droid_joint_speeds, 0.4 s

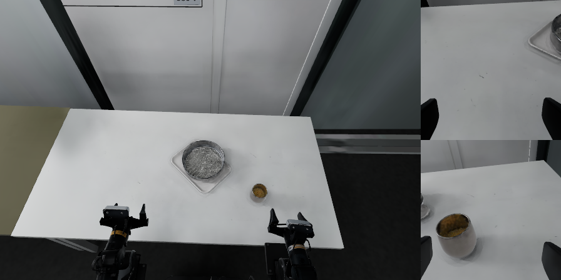R joints 3 5 1 -2 19 12, 179 -293 154, 94 0 -33, -5 -99 -14, 100. L joints 6 14 -6 -6 26 8, 180 301 158, 87 6 -49, 3 -100 -6, 95. Camera -93 0 1058, 55 1 -83, 3 -100 2

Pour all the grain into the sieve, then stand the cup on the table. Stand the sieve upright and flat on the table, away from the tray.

[0.08, 0.43, -0.05, -0.01, -0.32, -0.06, 0.00, -0.24, 0.94, -0.61, 0.17, 0.09, -0.24, 0.17]
